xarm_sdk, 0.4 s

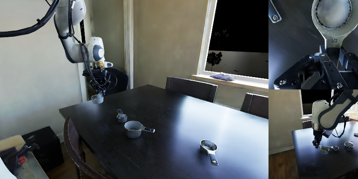R 574 296 113, 6 1 -100, -54 84 -3, 27. Camera 62 -415 433, 73 61 -32, 64 -76 1
arm.set_servo_cartesian([574.4, 295.8, 113.1, -178.6, 2.9, -146.9])
arm.set_gripper_position(258)

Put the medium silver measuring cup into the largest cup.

arm.set_servo_cartesian([558.2, 153.3, 127.3, -180.2, 4.8, -146.1])
arm.set_gripper_position(4)
